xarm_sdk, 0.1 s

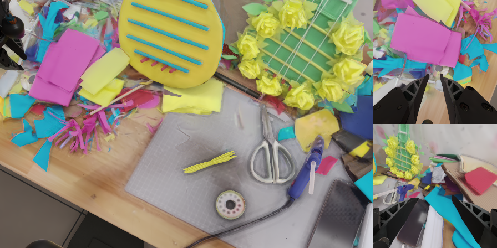R 358 -303 163, 77 21 -60, 28 -96 2, 82. L 337 477 55, 7 -16 -98, -94 -35 -1, 30. Camera 114 -21 811, 31 16 -94, 45 -89 0
right.set_servo_cartesian([358.1, -302.9, 163.0, 178.3, -53.0, 17.3])
right.set_gripper_position(850)
left.set_servo_cartesian([337.3, 476.7, 54.6, -179.4, -10.3, -69.9])
left.set_gripper_position(312)

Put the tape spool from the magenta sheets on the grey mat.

left.set_servo_cartesian([333.6, 480.5, 52.5, -179.2, -14.1, -62.0])
left.set_gripper_position(300)
